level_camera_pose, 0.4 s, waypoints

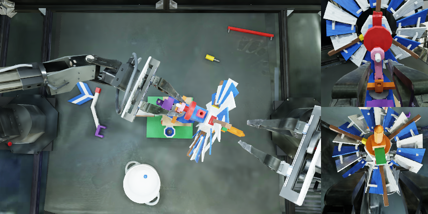R 156 369 -16, -67 67 32, -43 -1 -90, 32. L 32 455 42, 90 6 -42, -42 -1 -91, 24. Camera 694, -2 100 9, 100 2 0
R539592246433567532457499410032 L508614260590506458458499409024

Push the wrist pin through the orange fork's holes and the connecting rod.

L499613265591506458458499409025
